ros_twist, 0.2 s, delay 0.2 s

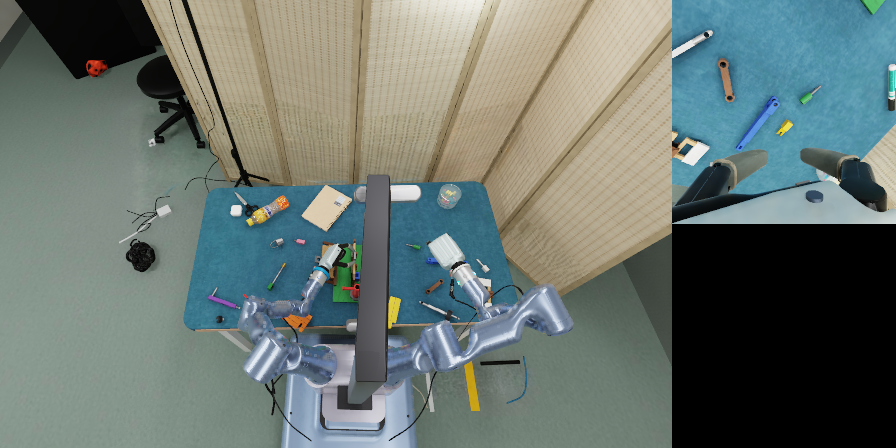R 367 -304 270, 33 -4 -94, 80 55 25, 27, tips -6 72 133, -4 122 140, -12 86 85, -30 86 81, -49 91 78. L 430 -18 101, 0 -95 -32, 100 -3 9, 30, tips -8 70 134, -6 123 142, 5 86 85, 23 87 81, 41 93 78. Camera -154 43 1403, 49 1 -87, -1 -100 -1

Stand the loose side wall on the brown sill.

right_twist: {linear: {x: 0.000, y: 0.000, z: 0.000}, angular: {x: 0.00, y: 0.00, z: 0.00}}
right_gripper: {position: 0.030}
right_thumb: {thumb_x: 0.000, thumb_y: 0.000, thumb_z: 0.000}
right_index: {index_x: 0.000, index_y: 0.000, index_z: 0.000}
right_middle: {middle_x: 0.000, middle_y: 0.000, middle_z: 0.000}
right_ring: {ring_x: 0.000, ring_y: 0.000, ring_z: 0.000}
right_little: {little_x: 0.000, little_y: 0.000, little_z: 0.000}
left_twist: {linear: {x: 0.010, y: 0.003, z: 0.005}, angular: {x: -0.09, y: 0.02, z: -0.02}}
left_gripper: {position: 0.000}
left_thumb: {thumb_x: 0.000, thumb_y: 0.000, thumb_z: 0.000}
left_index: {index_x: 0.000, index_y: 0.000, index_z: 0.000}
left_middle: {middle_x: 0.000, middle_y: 0.000, middle_z: 0.000}
left_ring: {ring_x: 0.000, ring_y: 0.000, ring_z: 0.000}
left_little: {little_x: 0.000, little_y: 0.000, little_z: 0.000}
